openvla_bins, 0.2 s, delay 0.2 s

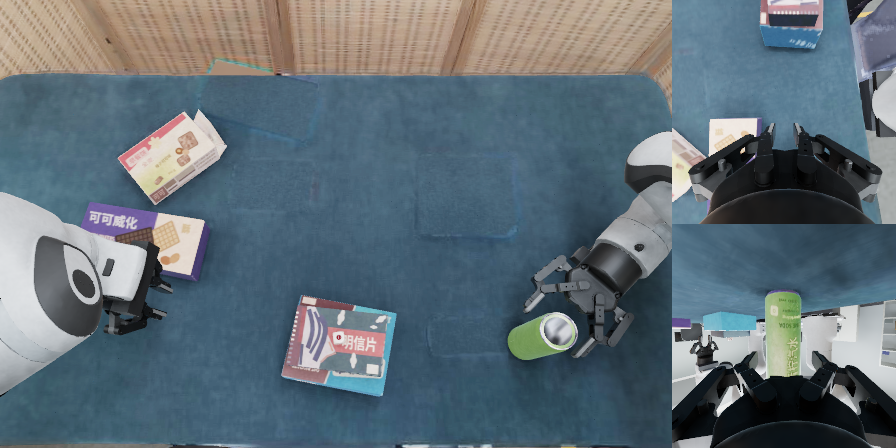R 329 163 754, -71 70 -8, 69 68 -26, 85. L -275 118 764, 26 37 89, -15 93 -34, 30. Camera 861, 0 -35 -94

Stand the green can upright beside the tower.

136 117 122 128 128 128 255 128 128 128 128 128 128 90
